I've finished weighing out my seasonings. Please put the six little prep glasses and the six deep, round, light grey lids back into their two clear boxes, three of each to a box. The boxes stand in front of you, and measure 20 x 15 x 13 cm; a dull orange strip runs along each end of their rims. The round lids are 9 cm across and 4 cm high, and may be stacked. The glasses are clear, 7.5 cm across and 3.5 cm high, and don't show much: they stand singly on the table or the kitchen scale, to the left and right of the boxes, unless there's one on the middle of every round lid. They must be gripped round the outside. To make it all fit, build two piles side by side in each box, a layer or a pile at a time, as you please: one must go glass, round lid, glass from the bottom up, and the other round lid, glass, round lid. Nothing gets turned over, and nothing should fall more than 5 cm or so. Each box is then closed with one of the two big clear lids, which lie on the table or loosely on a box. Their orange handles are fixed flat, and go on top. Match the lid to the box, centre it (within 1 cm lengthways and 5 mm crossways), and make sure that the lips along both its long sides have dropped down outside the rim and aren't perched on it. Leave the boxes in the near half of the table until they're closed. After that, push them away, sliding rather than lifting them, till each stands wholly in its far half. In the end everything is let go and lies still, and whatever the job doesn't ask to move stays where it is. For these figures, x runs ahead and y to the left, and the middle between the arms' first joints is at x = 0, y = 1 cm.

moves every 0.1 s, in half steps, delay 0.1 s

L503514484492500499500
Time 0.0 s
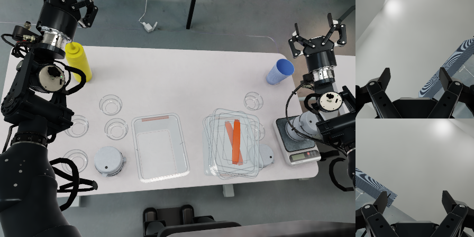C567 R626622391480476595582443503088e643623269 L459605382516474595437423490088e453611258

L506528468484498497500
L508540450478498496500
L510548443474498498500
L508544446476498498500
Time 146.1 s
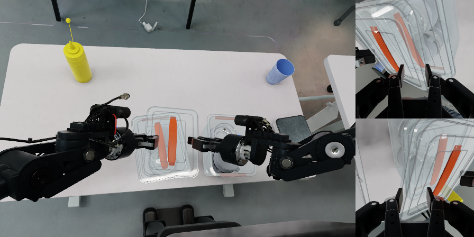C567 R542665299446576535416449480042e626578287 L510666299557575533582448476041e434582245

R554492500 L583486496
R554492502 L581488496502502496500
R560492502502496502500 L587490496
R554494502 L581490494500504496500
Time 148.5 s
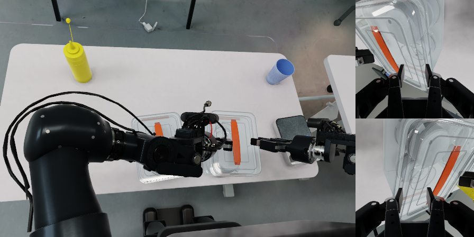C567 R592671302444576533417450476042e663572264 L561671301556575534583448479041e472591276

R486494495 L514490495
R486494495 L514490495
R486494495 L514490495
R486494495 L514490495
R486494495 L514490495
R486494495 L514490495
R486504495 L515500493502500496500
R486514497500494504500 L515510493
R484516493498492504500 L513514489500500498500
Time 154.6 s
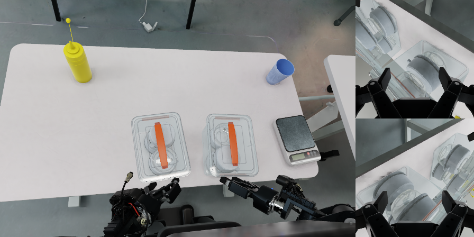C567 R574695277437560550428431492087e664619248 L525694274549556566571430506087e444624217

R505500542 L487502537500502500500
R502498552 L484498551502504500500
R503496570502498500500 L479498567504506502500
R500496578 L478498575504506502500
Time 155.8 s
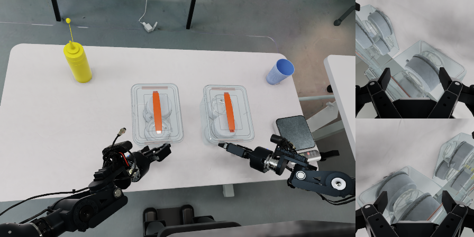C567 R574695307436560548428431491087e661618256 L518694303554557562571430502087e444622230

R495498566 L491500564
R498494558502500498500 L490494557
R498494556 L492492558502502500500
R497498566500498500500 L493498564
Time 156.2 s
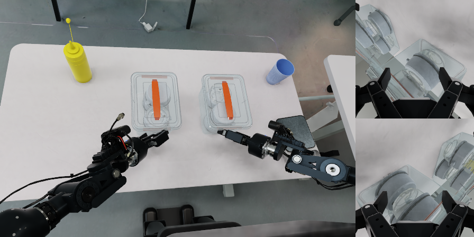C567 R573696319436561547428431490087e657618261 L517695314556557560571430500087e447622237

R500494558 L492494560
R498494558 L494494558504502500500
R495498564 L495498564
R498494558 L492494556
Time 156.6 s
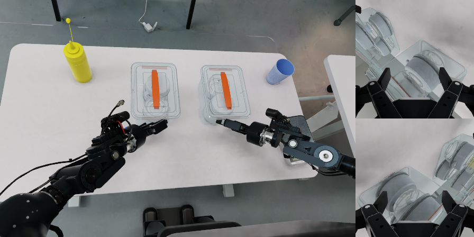C567 R573696329436561547428431490087e652619265 L515695324557557560571430499087e450622243

R496494558 L496492558
R493498564 L495496566500502500500
R496492556 L496494556
R496492556504500500500 L498492556
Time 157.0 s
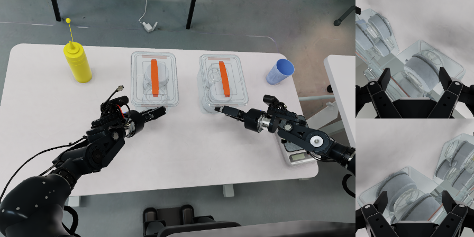C567 R573695340436560547428431490087e645620270 L514695335557557560572430498087e456622250

R495498562 L497496562
R497496566 L495494566
R496496554 L498494556
R495498540 L501496540
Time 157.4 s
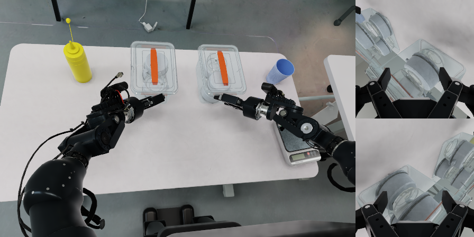C567 R572695351435560547429431489087e636620275 L513694346557557560571430498087e464621258

R498498532 L502496532
R500498506 L504496506
R501498484 L503496486
R509494459 L493492459
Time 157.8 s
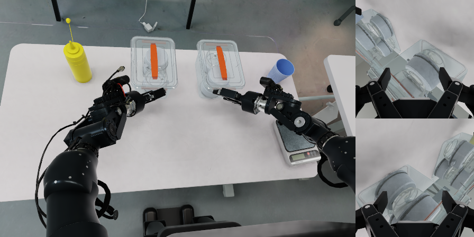C567 R571695355435559548428431489087e631620276 L514694349557556560572430498087e469621261

R516490447 L484492447
R515492465 L485494463
R524482468 L473484464
R537468463 L463468457
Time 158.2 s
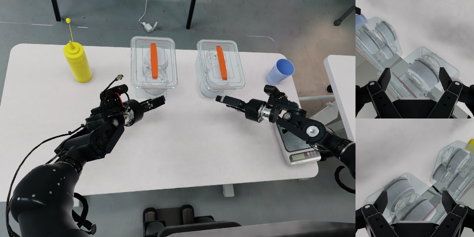C567 R574693347435559548428431489087e643618273 L513692341557556559571430497087e458621254

R541470465 L459472459
R532476472 L466478467
R515486485 L481488485
R508496495 L488496495
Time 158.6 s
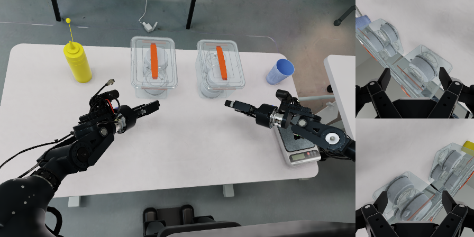C567 R580688341435559548428431489087e652614269 L508687334557556560571430498087e449618247

L494498502
L496498502
hold
hold
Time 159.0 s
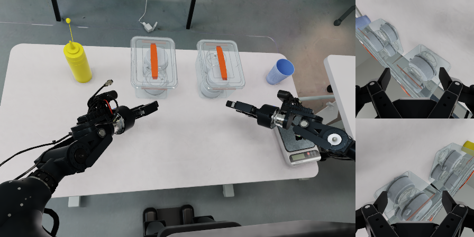C567 R580687340435560548428431489087e653614268 L507687333557556560571430498087e448617247

hold
hold
hold
hold
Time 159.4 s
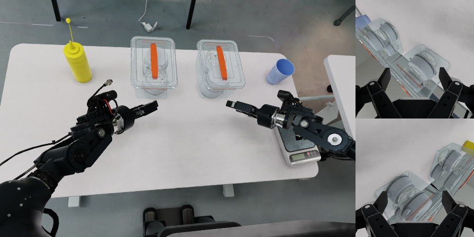C567 R580687340435559548428431489087e653614268 L507687333557556560572430498087e448617247

hold
hold
hold
hold
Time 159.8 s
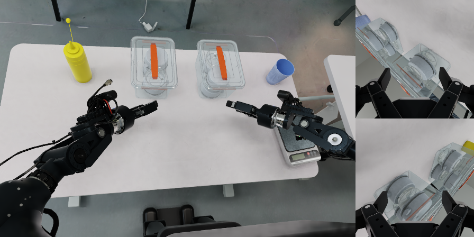C567 R580687340435559548428431489087e653614268 L507687333557556560572430498087e448617247

hold
hold
hold
hold
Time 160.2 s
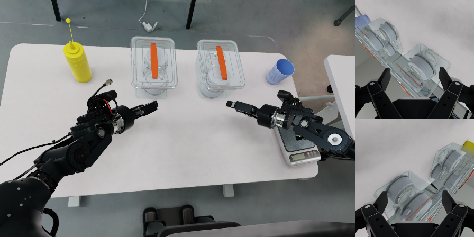C567 R580687340435559548428431489087e653614268 L507687333557556560572430498087e448617247

done
